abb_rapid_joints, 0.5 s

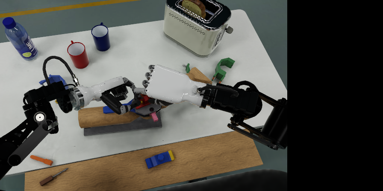R joints 45 -34 48 107 -130 12 13, 393 -24 282, -5 61 -79, 37 74 56, 32, tips -59 123 176, -65 178 194, -64 126 142, -82 132 131, -102 138 120. L joints -60 32 -36 -89 47 -27 22, 395 1 255, -47 -81 -36, 88 -46 -13, 13, tips 20 128 183, 22 179 192, 28 136 142, 50 141 136, 71 145 129. Camera 98 30 867, 46 -8 -89, -17 -99 0
T_ROB_R: MoveAbsJ [45.2,-33.9,48.2,106.8,-129.7,12.4,12.9], vmax, fine, tool0;
T_ROB_R: g_MoveTo 32.5;
T_ROB_R: Set_thumb [-58.7,123.3,175.9];
T_ROB_R: Set_index [-64.7,178.1,194.0];
T_ROB_R: Set_middle [-63.5,126.5,142.2];
T_ROB_R: Set_ring [-82.5,131.8,130.6];
T_ROB_R: Set_little [-101.6,137.5,119.9];
T_ROB_L: MoveAbsJ [-60.0,32.3,-35.8,-89.3,47.2,-26.8,21.9], vmax, fine, tool0;
T_ROB_L: g_MoveTo 12.8;
T_ROB_L: Set_thumb [19.8,128.4,182.7];
T_ROB_L: Set_index [21.6,179.1,192.4];
T_ROB_L: Set_middle [28.3,135.8,142.4];
T_ROB_L: Set_ring [49.7,140.7,135.6];
T_ROB_L: Set_little [70.7,144.9,128.9];

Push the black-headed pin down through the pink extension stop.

T_ROB_R: MoveAbsJ [44.6,-31.4,46.2,106.2,-132.3,11.5,11.3], vmax, fine, tool0;
T_ROB_R: g_MoveTo 30.6;
T_ROB_R: Set_index [-64.7,177.9,194.0];
T_ROB_L: g_MoveTo 0.0;
T_ROB_L: Set_thumb [19.8,128.2,182.7];
T_ROB_L: Set_middle [28.2,135.8,142.3];
T_ROB_L: Set_ring [49.6,140.7,135.5];
